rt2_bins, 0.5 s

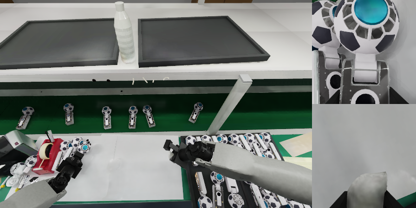R 403 -25 136, 20 45 -87, 92 -39 1, 35. L 415 523 35, 75 17 -64, -27 -80 -53, 45. Base. Camera 160 59 862, 63 0 -78, 0 -100 0

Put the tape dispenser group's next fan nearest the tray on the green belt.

0 130 71 132 139 127 82 166 127 123 136 121 131 129 141 128 128 128
